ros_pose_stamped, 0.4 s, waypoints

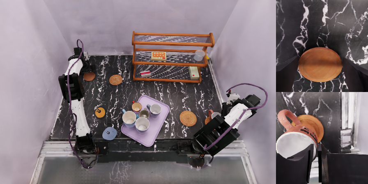R 151 -471 88, 40 -7 -91, -18 -98 0, 6. L 556 410 29, 49 8 -87, 18 -98 1, 87. Camera -185 0 942, 52 3 -85, 0 -100 -3
right_pose: {position: {x: 0.1514, y: -0.4708, z: 0.0877}, orientation: {x: 0.974, y: -0.086, z: 0.208, w: 0.016}}
right_gripper: {position: 0.0058}
left_pose: {position: {x: 0.5558, y: 0.4102, z: 0.0288}, orientation: {x: -0.962, y: -0.088, z: -0.256, w: 0.017}}
left_gripper: {position: 0.0866}

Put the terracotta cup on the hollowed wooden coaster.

right_pose: {position: {x: 0.1529, y: -0.4711, z: 0.0816}, orientation: {x: 0.975, y: -0.096, z: 0.199, w: 0.011}}
right_gripper: {position: 0.0000}
left_pose: {position: {x: 0.5528, y: 0.4096, z: 0.0253}, orientation: {x: -0.963, y: -0.088, z: -0.255, w: 0.017}}
left_gripper: {position: 0.0898}
